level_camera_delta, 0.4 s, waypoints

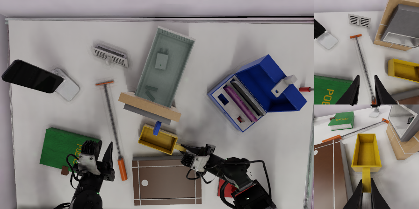R 81 560 -203, -79 56 25, 33 6 94, 16. L -170 485 -167, 12 72 68, 99 -4 -13, 31. Camera 599, -2 100 -8, 100 2 0

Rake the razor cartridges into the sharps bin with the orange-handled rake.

R452501557507517504484 L513522388486468505499
